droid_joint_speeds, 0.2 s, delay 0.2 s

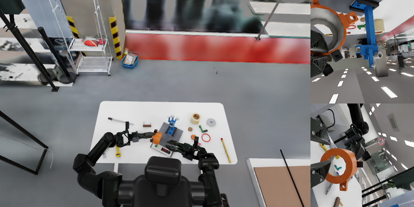R joints 10 -21 -1 -111 -32 29 64, 364 -62 174, 28 96 0, 85 -25 -47, 34. L joints -33 49 -47 -84 120 51 -26, 425 36 201, 19 -98 -3, -8 -5 100, 6. Camera -109 45 1399, 56 -1 -83, 2 -100 2

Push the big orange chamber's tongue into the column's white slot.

[0.07, -0.24, -0.31, -0.26, -0.16, 0.42, -0.17, 0.65, -0.14, -0.01, -0.03, -0.16, -0.13, 0.03, 0.23, 1.00]
